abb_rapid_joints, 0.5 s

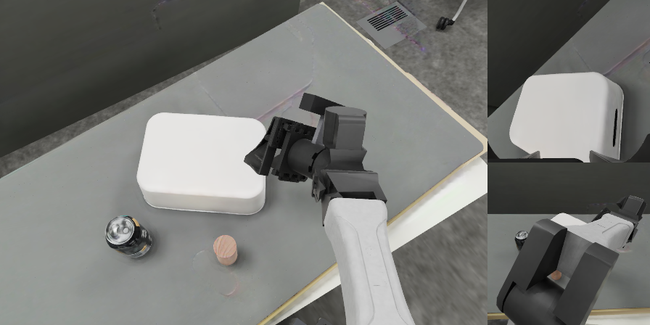R joints -58 84 62 -22 -37 18, 287 -244 164, 81 -17 -56, -54 -57 -61, 59. Camera 149 -1 759, 25 -34 -91, -81 -58 -1
MoveAbsJ [-57.7,84.1,62.2,-21.8,-36.7,17.8], vmax, fine, tool0;
g_MoveTo 59.2;

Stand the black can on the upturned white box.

MoveAbsJ [-42.0,78.8,63.2,-27.0,-25.3,10.7], vmax, fine, tool0;
g_MoveTo 74.0;
